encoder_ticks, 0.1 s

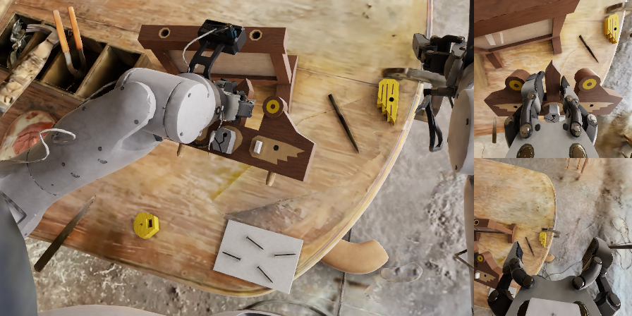R joints -53 -66 81 -111 -65 10 80, 560 -238 294, 79 14 -60, 16 -99 -2, 121. L joints 37 -65 -37 -103 56 48 -86, 475 82 165, 46 -8 -88, -11 -99 3, 28. Camera 179 -161 851, 26 30 -92, 27 -94 -23
1450,1291,2967,782,1313,2167,2959,121,2474,1303,1625,875,2681,2599,1074,28

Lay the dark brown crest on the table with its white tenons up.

1450,1291,2967,782,1313,2167,2959,121,2485,1293,1636,908,2670,2590,1085,0
